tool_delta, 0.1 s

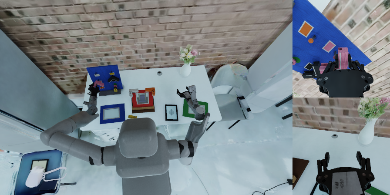R 271 1000 607, -28 28 92, 96 -1 29, 70. L -441 1044 683, -12 14 98, -71 -70 1, 22. Camera 1220, -1 88 47, 100 1 0

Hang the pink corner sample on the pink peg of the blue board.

L497498512500499499478
